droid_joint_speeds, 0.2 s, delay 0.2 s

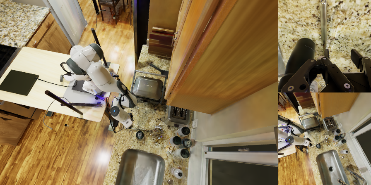R joints -41 14 9 -141 44 167 -81, 433 -295 140, 31 2 -95, -9 100 -1, 45. Camera 542 -507 1355, -9 39 -92, 98 22 0

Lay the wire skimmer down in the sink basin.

[-0.27, 0.22, 0.25, 0.14, 0.38, 0.09, -0.48, 0.47]
